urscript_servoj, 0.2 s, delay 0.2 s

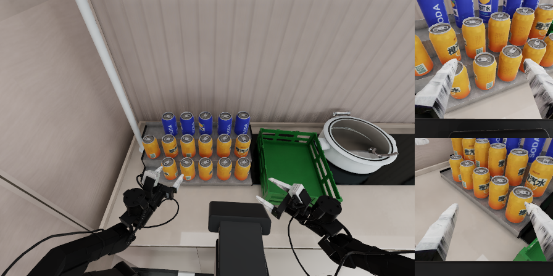R joints 29 69 -21 -47 19 -6, 261 -136 242, 65 75 -11, 76 -65 0, 85. L joints -29 68 -21 -47 9 1, 303 205 250, 93 -33 -12, -34 -94 -1, 82. Camera -46 46 843, 66 4 -75, 6 -100 -1
servoj([0.5048, 1.2113, -0.3643, -0.8185, 0.3389, -0.1128]) # right
rq_move(39) # right
servoj([-0.5085, 1.1932, -0.3616, -0.8231, 0.1599, 0.0257]) # left
rq_move(49) # left

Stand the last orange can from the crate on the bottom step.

halt
